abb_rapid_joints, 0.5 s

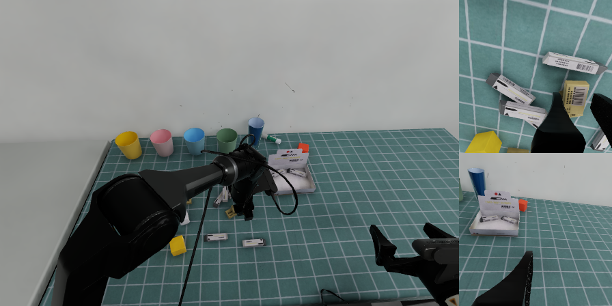R joints -5 1 0 -1 23 -7, 177 -318 177, 93 -10 -35, -5 -99 15, 100. L joints -45 125 -94 6 62 29, 317 7 34, 2 5 -100, -98 -21 -3, 38. Camera 25 49 603, 66 -3 -75, -3 -100 1
T_ROB_R: MoveAbsJ [-4.7,0.6,0.5,-1.0,22.6,-7.0], vmax, fine, tool0;
T_ROB_R: g_MoveTo 99.8;
T_ROB_L: MoveAbsJ [-45.1,125.2,-94.3,6.4,62.4,29.2], vmax, fine, tool0;
T_ROB_L: g_MoveTo 38.5;

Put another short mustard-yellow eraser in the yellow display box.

T_ROB_L: MoveAbsJ [-45.2,125.7,-93.5,6.6,61.1,28.8], vmax, fine, tool0;
T_ROB_L: g_MoveTo 38.1;
